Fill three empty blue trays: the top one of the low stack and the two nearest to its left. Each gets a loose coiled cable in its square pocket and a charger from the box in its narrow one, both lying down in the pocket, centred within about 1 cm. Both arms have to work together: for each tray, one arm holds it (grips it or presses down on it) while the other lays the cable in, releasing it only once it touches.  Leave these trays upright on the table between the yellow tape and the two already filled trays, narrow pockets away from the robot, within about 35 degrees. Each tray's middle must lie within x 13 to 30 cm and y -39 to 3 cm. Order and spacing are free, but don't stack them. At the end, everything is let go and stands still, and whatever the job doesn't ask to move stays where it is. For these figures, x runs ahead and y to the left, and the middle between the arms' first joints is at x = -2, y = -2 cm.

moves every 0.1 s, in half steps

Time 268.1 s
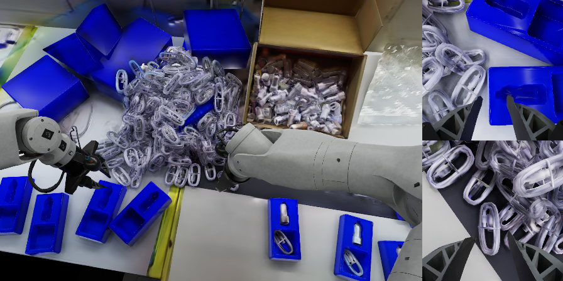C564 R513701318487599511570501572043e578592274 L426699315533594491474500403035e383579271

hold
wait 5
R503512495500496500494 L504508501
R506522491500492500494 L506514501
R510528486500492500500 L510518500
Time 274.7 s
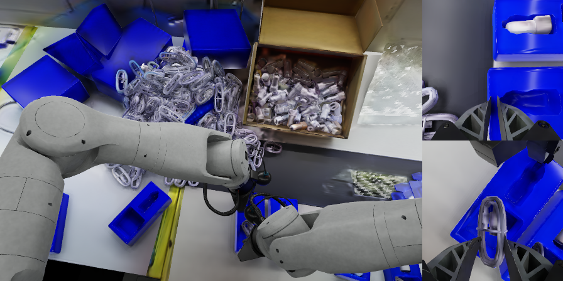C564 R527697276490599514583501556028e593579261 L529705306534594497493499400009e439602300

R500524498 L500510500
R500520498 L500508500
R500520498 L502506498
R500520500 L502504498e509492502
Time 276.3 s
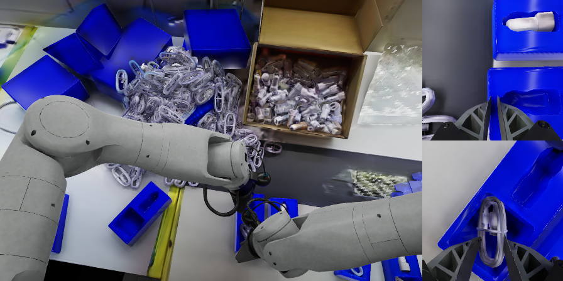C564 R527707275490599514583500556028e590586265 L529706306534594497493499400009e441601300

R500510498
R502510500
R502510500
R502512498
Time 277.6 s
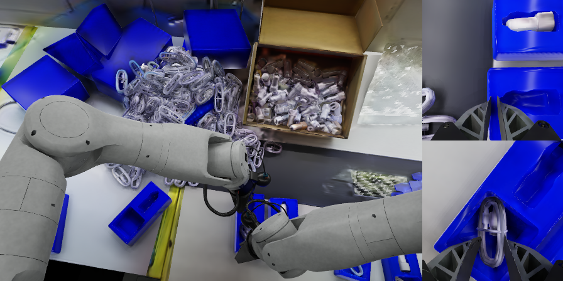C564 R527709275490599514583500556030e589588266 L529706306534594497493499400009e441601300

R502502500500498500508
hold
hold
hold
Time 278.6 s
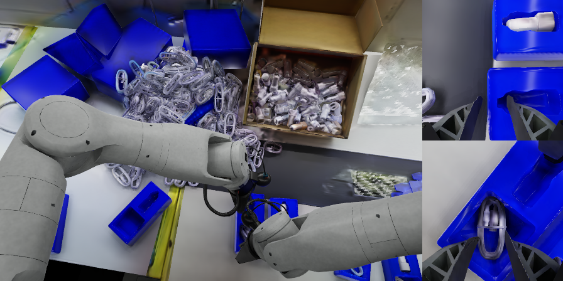C564 R527707275490599514582500557036e590585265 L529706306534594497493499400035e440601300

R498466502 L500478500
R498458502 L500460500
R505444515500502502492 L462442501
R513434526500502502492 L420434499
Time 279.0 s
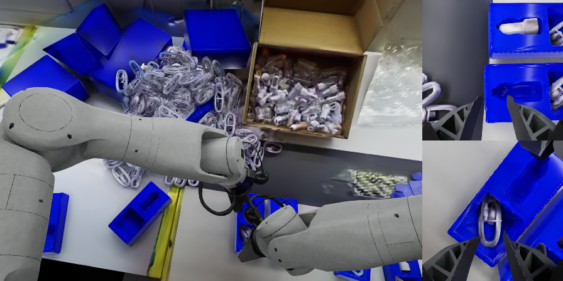C564 R529698276490599512582501557031e592579261 L524698305534594496492499400035e434595300

R511428561 L400432500
R508428584 L401432502e407426481
R509428602506500501500 L400430500e409424470
R509428600 L401428502
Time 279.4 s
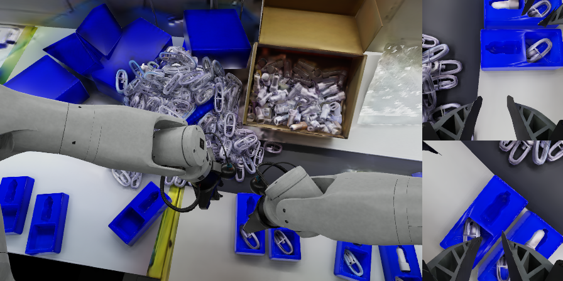C564 R531685291490599512582502557028e593569257 L504684304534594496492499400035e415582296

R509428600 L403430502
R509428600 L403430502
R506456562 L442456503
R501484526 L481484506
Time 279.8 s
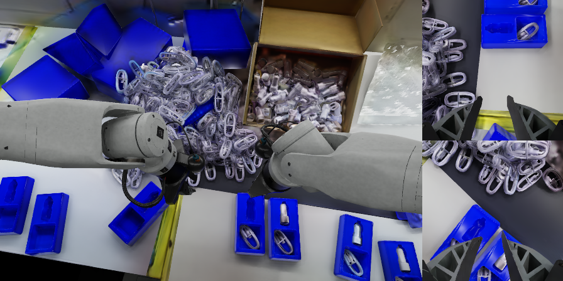C564 R533674305490599514582501557028e591564256 L490674304534594497493500400035e400574287

R496498503
hold
hold
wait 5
L495502507e500498500
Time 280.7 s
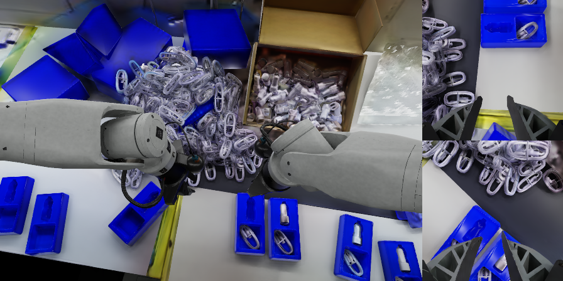C564 R532674306490599514582501557028e591564256 L489674304534594497492499400035e399574286

L482510522500496500500e495496495
L462520546504490497500e488494488
L437530565503488495500e478492482
L408536576506484497500e473492477
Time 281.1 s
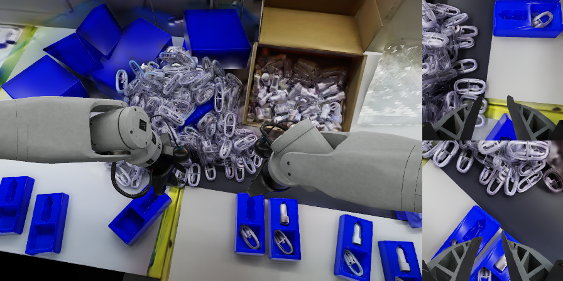C564 R532674306490599514582501557028e591564256 L480679313536593500498501400035e397573284

L381540583507482497500e468492471
L358542577506484497500e465492466
L332544568506486501500e465494464
L315542547507488503500e464494460
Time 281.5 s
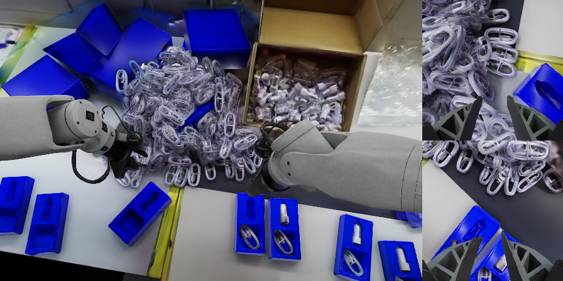C564 R532674306490599514582501557028e591564256 L450688327538592508507505400035e390572277

L305538522505490503500e464496458
L302536496503494504500e466500458
L307532471499496504500e468504457
L321528448497498505500e470506459
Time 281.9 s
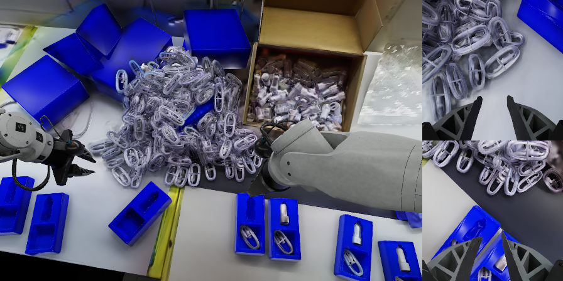C564 R532674306490599514582501557028e591564256 L412695323536593509509506401035e383572269

L342522436495502505500e475506462
L365518430493502505500e480508467
L394512436494502503500e483508475
L425508447494502501500e488506482
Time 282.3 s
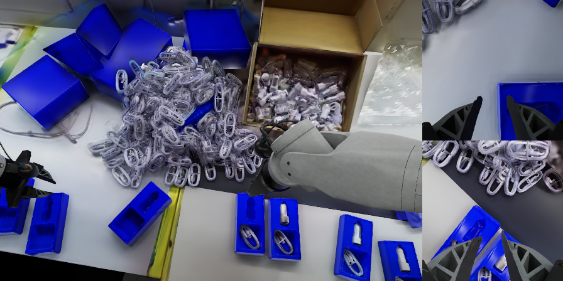C564 R532674306490599514582501557028e591564256 L387699309534594503506501400035e379573263

L456504470e494504489
L482500491e497502496
L496498501
L499498504
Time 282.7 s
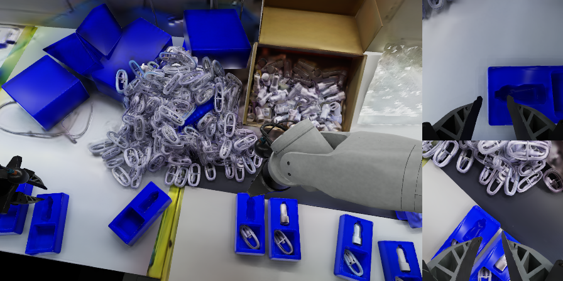C564 R532674306490599514582501557028e591564256 L383699306534594502506500400035e378573262

hold
hold
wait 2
R501500508e498500502
R506504529502506498500e494506511
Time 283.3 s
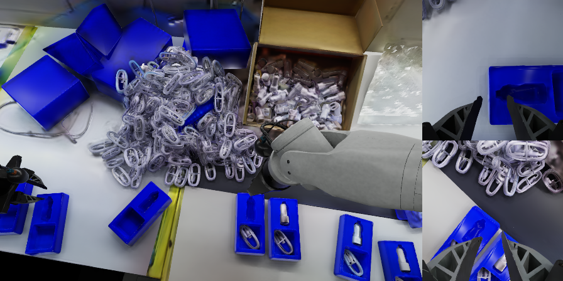C564 R532674307490599514583500556028e591564257 L383699307534594502506500400035e378573262

R509506559506510497500e488512523
R512510585508514499500e482520532
R514512605510518498500e477528539
R512514618510520498500e470536544
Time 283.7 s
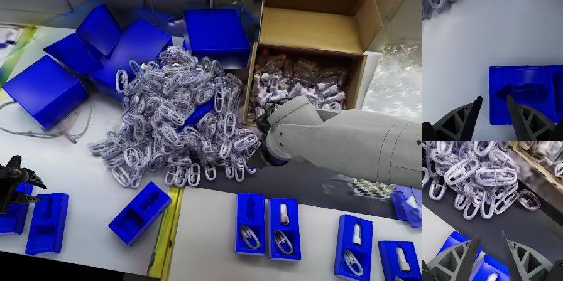C564 R535676326494598520588496547028e586569264 L383699307534594502506500400035e378573262

R511516624510522500500e466542547
R509518624511526502500e464550545
R508520619511526504500e461554544
R504524609509526506500e458556538
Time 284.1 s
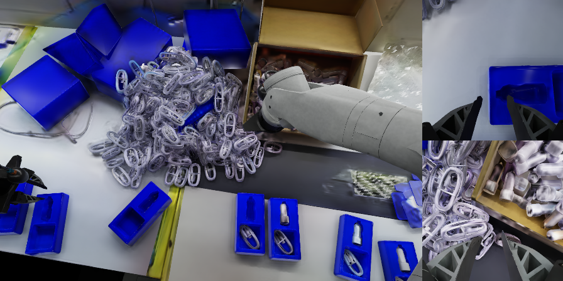C564 R537680351497596529595494530028e579579273 L383699307534594502506500400035e378573262

R506528595505528507500e460558534
R506530578503526507500e460558528
R507530562503524507500e465552521
R506528546503520507500e472542515
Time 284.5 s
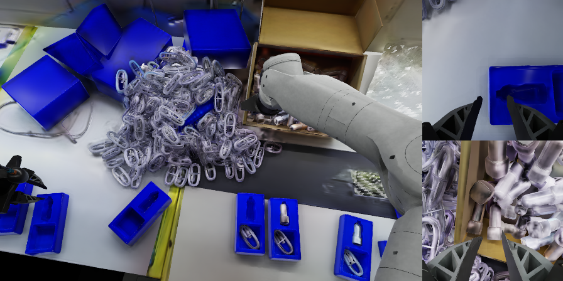C564 R538685366497595532599499512028e571589279 L383699307534594502506500400035e378573262

R506524529501516506500e478532510
R503514516500510502500e487520505
R501506506e494508503
hold
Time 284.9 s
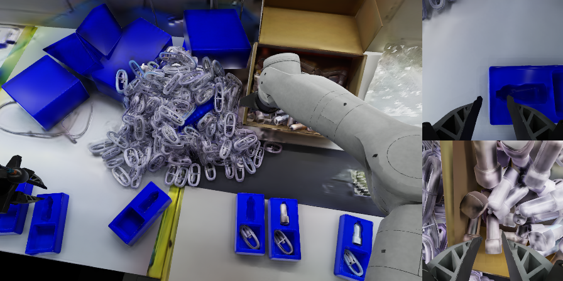C564 R538688369498594533600500506028e568593280 L383699307534594502506500400035e378573262

hold
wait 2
R504512499500498500500
R504524497498496500500
R505524495
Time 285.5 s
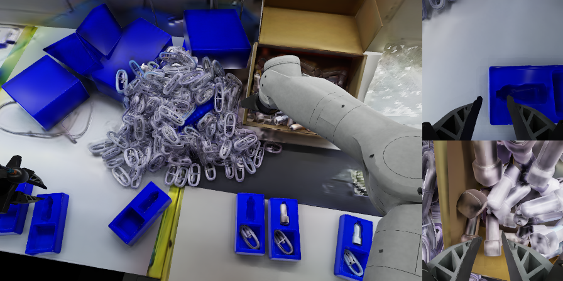C564 R538690369497594533600501508028e568594280 L383699307534594502506500400035e378573262

R502524500
R501526506
R501528504
R503522504
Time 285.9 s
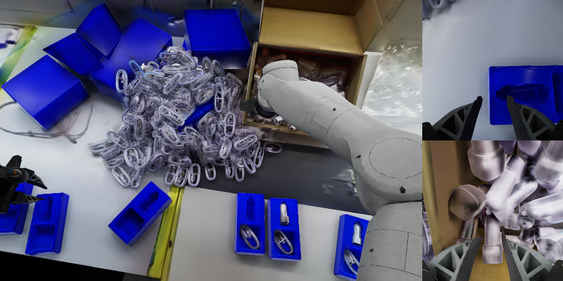C564 R538695370497595532600501508028e565597281 L383699307534594502506500400035e378573262

R503516504
R500508502500498500480
R500504500500498500480
R502502498500500500490
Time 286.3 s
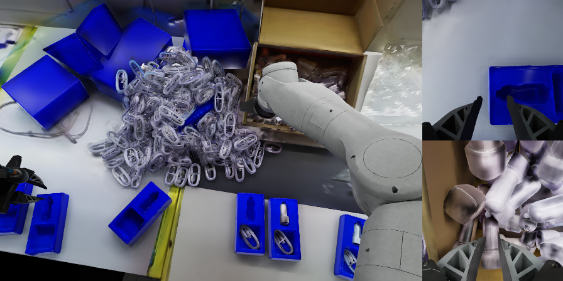C564 R538696370496594532600501508018e564598281 L383699307534594502506500400035e378573262

R502502498500500500491
R502502498500500500491
R502502498500500500491
R502472491
R503444483
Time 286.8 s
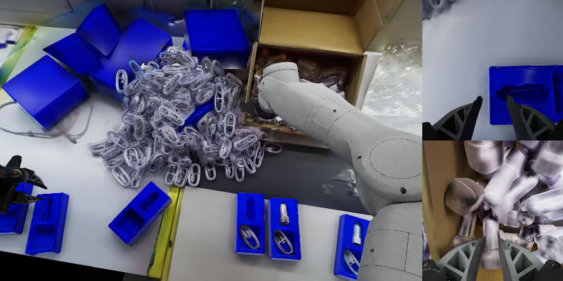C564 R539694368497595532600501508018e567596280 L383699307534594502506500400035e378573262

R494420458
R485418430e569426465
R478422415e565428457
R484422414
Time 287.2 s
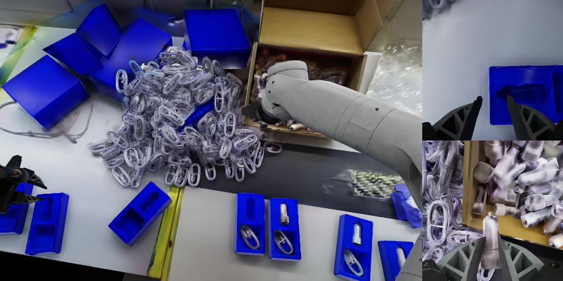C564 R537678354497595532600501508018e579584274 L383699307534594502506500400035e378573262

R488454449
R493482487
R500496500
R500496500
R500496500
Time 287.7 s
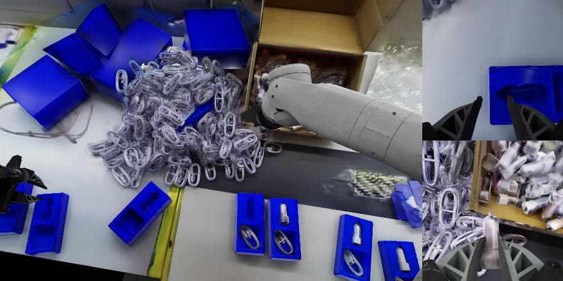C564 R536675350496595532600501509018e583581270 L383699307534594502506500400035e378573262

R500496502
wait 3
R499504496e500500500
R494522479502502498490e504504497
R489546451503502495490e506510497
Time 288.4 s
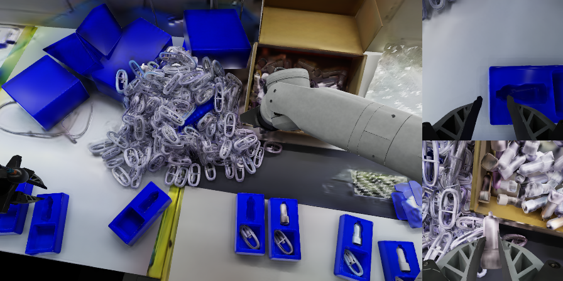C564 R535676348498594535600500507018e583581270 L383699307534594502506500400035e378573262

R483568422501502496490e509516494
R481578398499504496490e511520492
R477576378500506498490e513522492
R476570362496506501490e514522489
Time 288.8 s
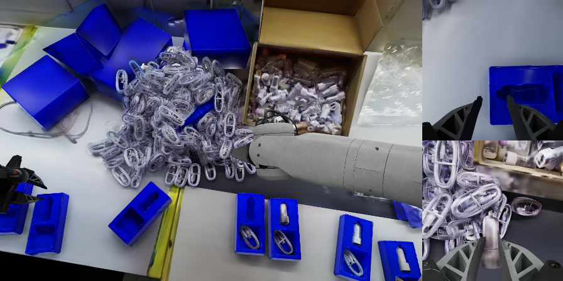C564 R531690328501593537600498501018e586584268 L383699307534594502506500400035e378573262

R479560353494508501490e514522489
R483544357494508503490e512520490
R486532368493508503490e510516490
R491520398493508503490e507512493
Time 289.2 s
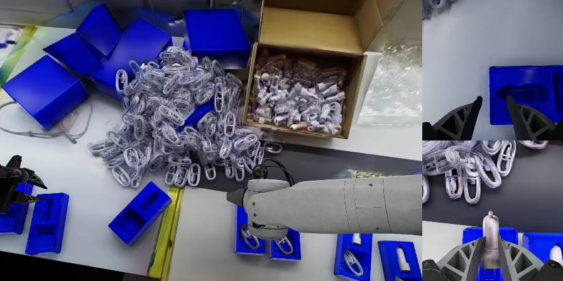C564 R529697302502594534600500494018e588587266 L383699307534594502506500400035e378573262

R492512434494504503490e504508497
R498506470e502504498
R500504490
R501504496
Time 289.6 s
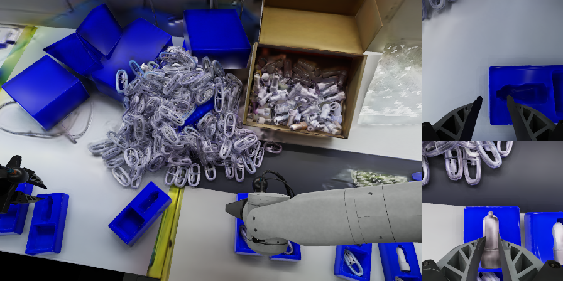C564 R528698297502594533600501492018e589588266 L383699307534594502506500400035e378573262

R499504496
R499504496
R499502496
R500502498
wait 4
R502508500
R502518500500498500490
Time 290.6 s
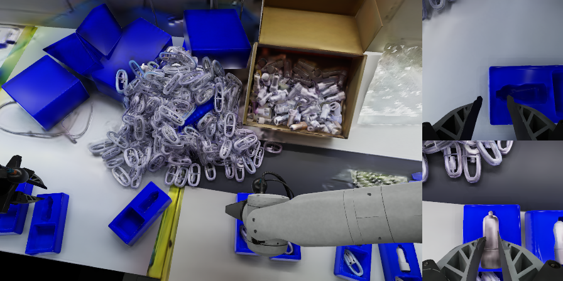C564 R528699296502594533600501493018e588589266 L383699307534594502506500400035e378573262

R502518500
R500514500
R500510502
R500510502
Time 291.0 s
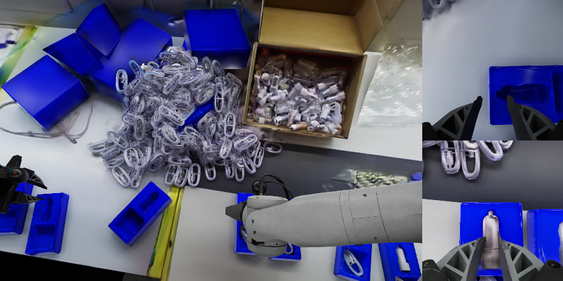C564 R528702296502594533600501493018e588590267 L383699307534594502506500400035e378573262

R500506502500500500514
R500502500500500500508
hold
hold
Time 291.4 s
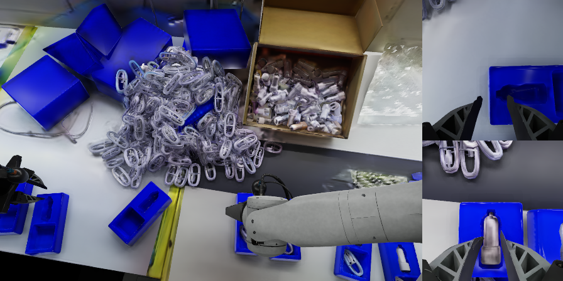C564 R528703296502594533600501493026e588590267 L383699307534594502506500400035e378573262

hold
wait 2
R500482500
R500464500
R485454519500500500518
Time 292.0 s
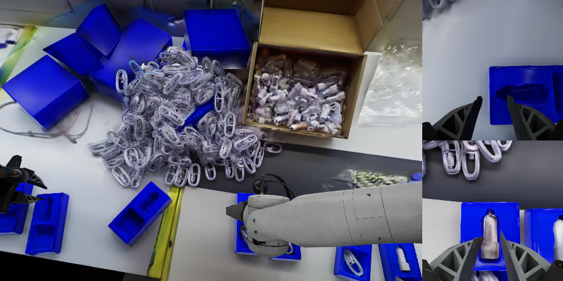C564 R528699296502595532600500493029e588588266 L383699307534594502506500400035e378573262

R470456534502500500518
R464456545504500501509
R467458543
R481472530
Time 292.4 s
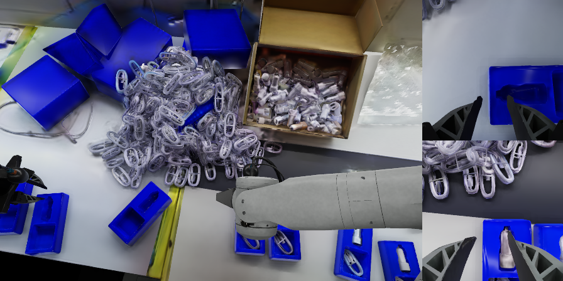C564 R522691303501595533600501493042e585585269 L383699307534594502506500400035e378573262

R492488514
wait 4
R500498502
hold
R496500509500498498500e496502503
R483508530498492498500e486516513
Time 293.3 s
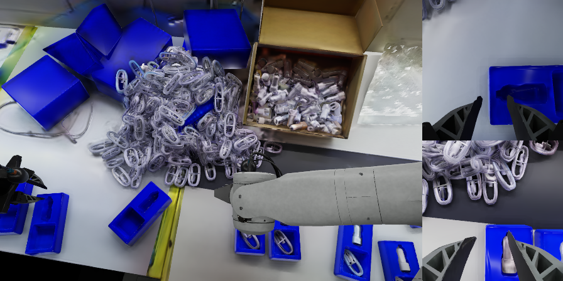C564 R521691305502595533600500495042e583586270 L383699307534594502506500400035e378573262

R464520549495486497500e473532521
R451526566493484497500e461548530
R440528572490482500500e453560529
R436530569488484500500e448566526
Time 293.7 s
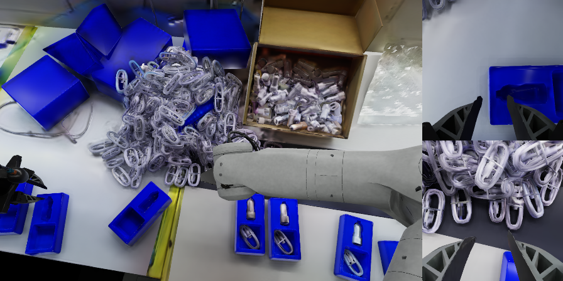C564 R511695318500596526600498509042e576595275 L383699307534594502506500400035e378573262

R437532556486488503500e445568521
R447530541486490503500e450562514
R460526526488494502500e461550507
R476518513492498501500e474532503
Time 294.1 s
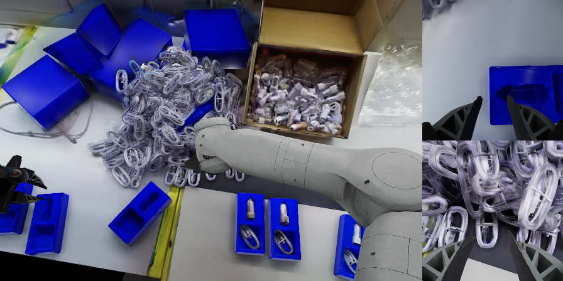C564 R500700326497598518599500516042e567606278 L383699307534594502506500400035e378573262

R491508504e490514500
hold
hold
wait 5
R500512498500498500500 L504508501
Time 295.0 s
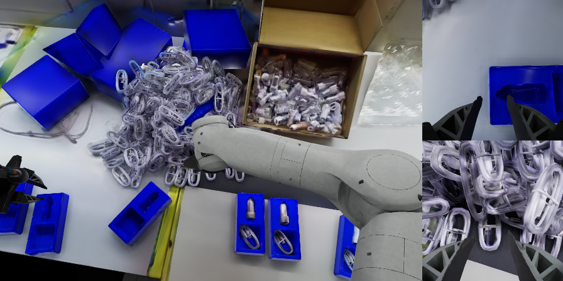C564 R500701326497598517599500516042e565607278 L383699307534594502506500400035e378574262

R499524494 L507516503
R498530490498498500500 L507520503
R499532494 L504522497
R500530500 L503524495
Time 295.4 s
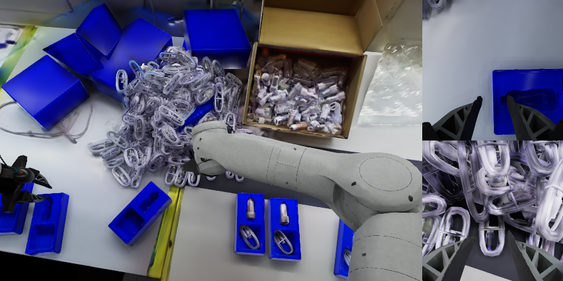C564 R499706326496599517599501517042e564610278 L384702308534594503506501400035e379576263

R502526500 L501522496
R502520498 L499518496
R502518498 L499516496
R502512498500500500474 L500510498498498500464
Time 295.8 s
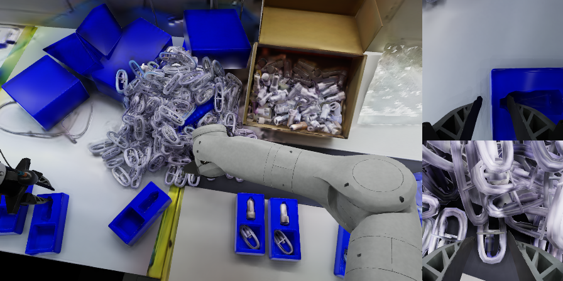C564 R499710326496599517599501517037e563612278 L384706307534594502506500400028e379578264

R502506498500500500474 L500504498498500500464
R502502498500500500486 L500500498500500500479
R502502498500500500489 L500500498500500500492
R502502498500498500489 L500500498500500500492
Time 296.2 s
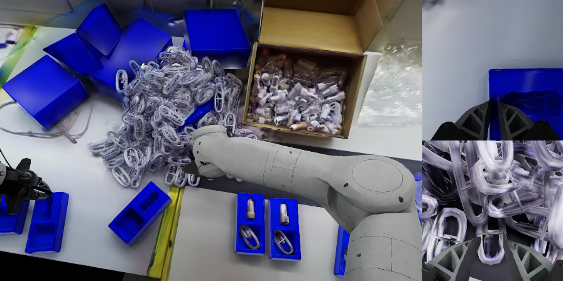C564 R499710326496598517598501517029e563612278 L384706308534594502506500400009e379578264

R502502498500498500489 L500500498500500500492
R502480489 L500478498
R505458483 L500456498
R503438481 L541440513
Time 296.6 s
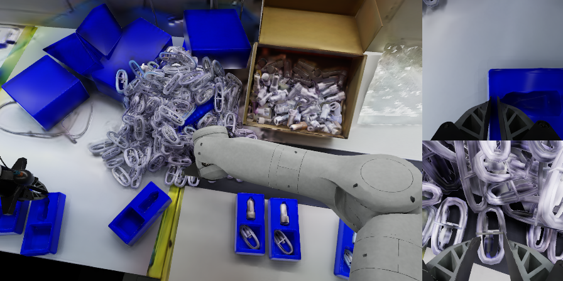C564 R500706323497599516598500518029e566609278 L385701306534594501507499400009e379574262

R500430480 L581432521
R498428476 L602426524
R500428476 L597426520
R499428474 L597428518
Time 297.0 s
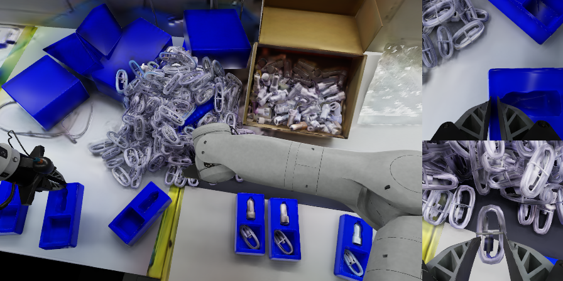C564 R501692316497599516598500518029e572603277 L405687309534594502507499400009e383561262

R499428474 L597430518
R499428474 L597430518
R501428475 L597430518
R500454488e510462500 L559458511
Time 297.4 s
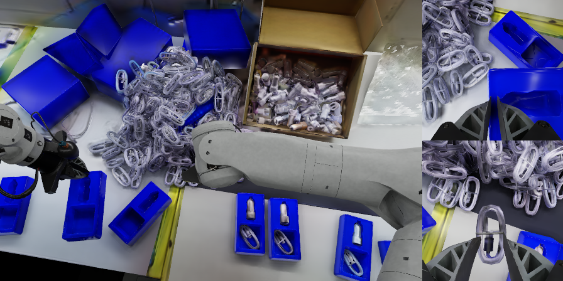C564 R501680310496599516598501518029e576597275 L423675312534594502507500400009e388552262

R496482503e500474502 L519484505
R501496504
hold
R498496502
R498498502
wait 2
R502506487502494500490e502496500
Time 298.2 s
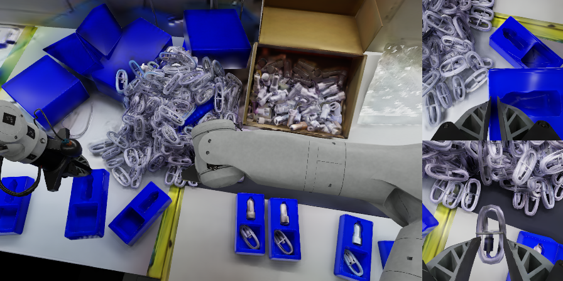C564 R501679310496598517598501519029e576594275 L424674313534594502506500400009e388551262

R507528452504476497490e511488494
R516550401503458495490e520480488
R521556362499448496490e524476485
R521544354494452499490e523476483
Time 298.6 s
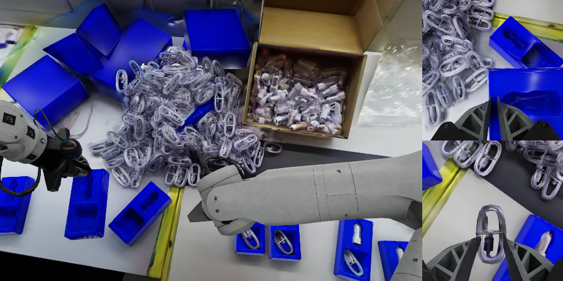C564 R503687290492598517588499547029e579590274 L424674313534594502506500400009e388551262

R518526391492468501490e518484488
R509508451496488501490e509492494
R504500489
hold
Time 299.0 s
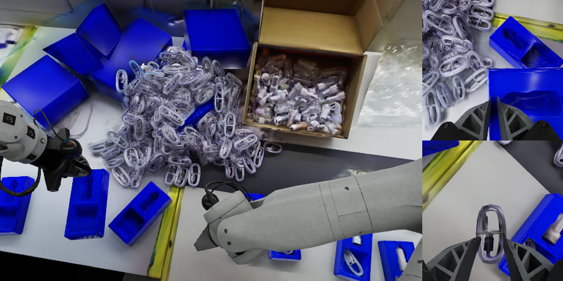C564 R504690280490599514584501555029e581589272 L424674313534594502506500400009e389551262

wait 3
L501500508500500502491e507496507
L512498532503498507491e528488527
L532500563510500512491e555482555
L566508579513504514491e584486580
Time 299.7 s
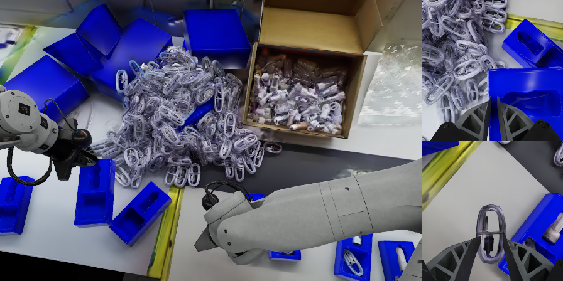C564 R504690280490599514584501555029e581589272 L429673322529595508508506400009e397549269

L612528575508508513491e610500599
L663554555505514507491e630522610
L708580514500518502491e642548606
L735600462493518497491e646570593
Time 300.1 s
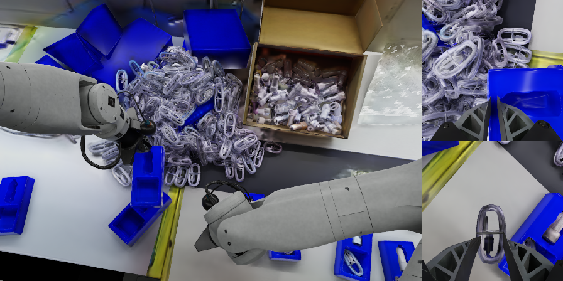C564 R504690280490599514584501555029e581589272 L465683332526596510501510401009e422554289

L740604414488518490491e638584572
L714592385484516489491e619586549
L668570385484510491491e591572528
L605542419490506492491e556548514
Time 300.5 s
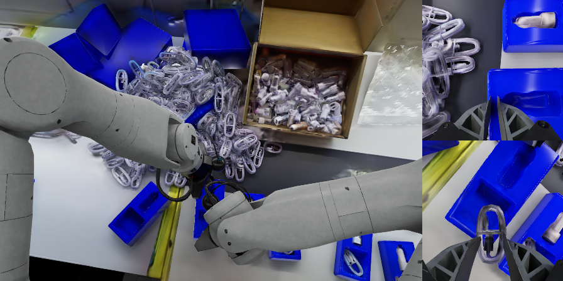C564 R504690280490599514584501555029e581589272 L503699312533594499493501400009e443568298

L542518464495504497491e521520504
L509504494
L503500504
hold
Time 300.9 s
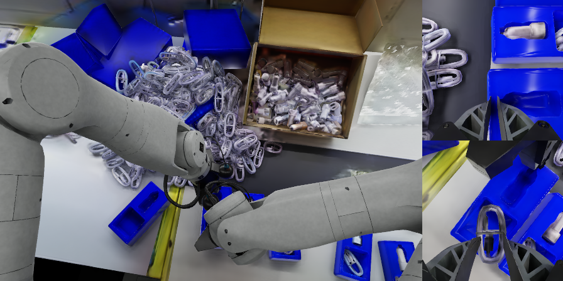C564 R504690280490599514584501555029e581589272 L506700310534594497492500400009e446570299

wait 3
R498512500 L502506500
R498524498 L500512500
R497534496 L500514500
R497534494 L500516500
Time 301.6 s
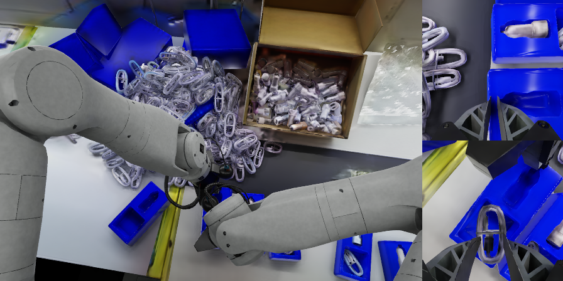C564 R504694280490598515584500555029e580591273 L506702310534594497492500400009e446572299

R497532494 L498516500
R497530494 L498516500
R497528496498502500490 L498514502
R497526496 L498512500
